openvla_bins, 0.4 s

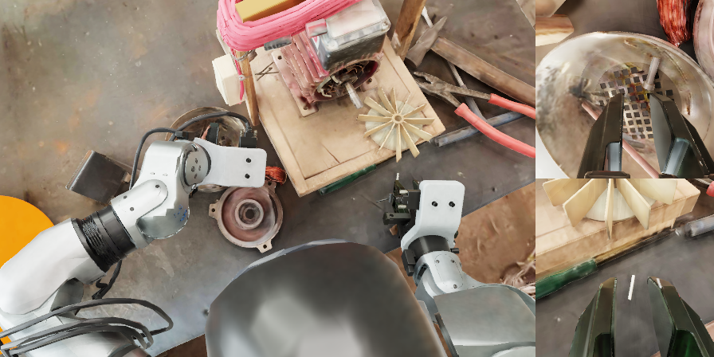R 199 12 630, -2 -70 72, 100 3 5, 20. L -75 -30 661, 20 -9 98, -9 99 11, 18. Camera 670, 0 -19 -98

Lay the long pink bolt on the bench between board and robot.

128 128 128 128 128 128 63 127 127 120 129 129 128 54
